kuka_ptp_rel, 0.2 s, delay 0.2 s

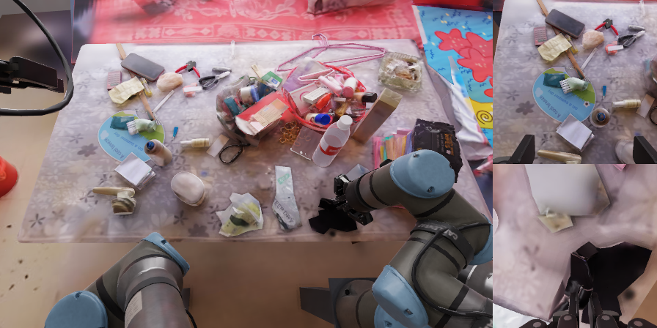R joints -48 -52 -153 -57 89 105, 262 -254 95, 11 6 -99, -88 -45 -13, 12. L joints -46 -54 -110 -86 71 40, 376 356 420, 47 -3 -88, 0 -100 3, 87. Camera 77 3 766, 41 -1 -91, -1 -100 1

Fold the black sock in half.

R: PTP_REL {A1 1.74, A2 2.23, A3 -0.39, A4 -2.43, A5 -0.07, A6 1.71}
R: GRIP(0.0)
L: GRIP(87.6)
